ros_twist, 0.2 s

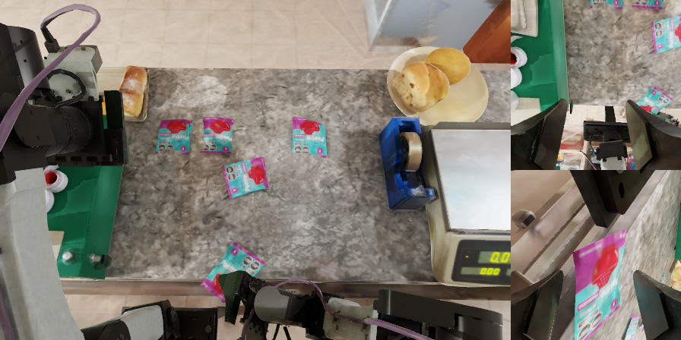R 81 95 12, 4 81 -58, 35 54 77, 75. L 275 283 331, 51 3 -86, 2 -100 -3, 63. Camera 60 40 800, 36 1 -93, 1 -100 -1

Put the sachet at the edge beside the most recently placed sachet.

right_twist: {linear: {x: -0.010, y: -0.005, z: -0.019}, angular: {x: 0.10, y: -0.03, z: -0.03}}
right_gripper: {position: 0.056}
left_twist: {linear: {x: 0.000, y: 0.000, z: 0.000}, angular: {x: 0.00, y: 0.00, z: 0.00}}
left_gripper: {position: 0.064}
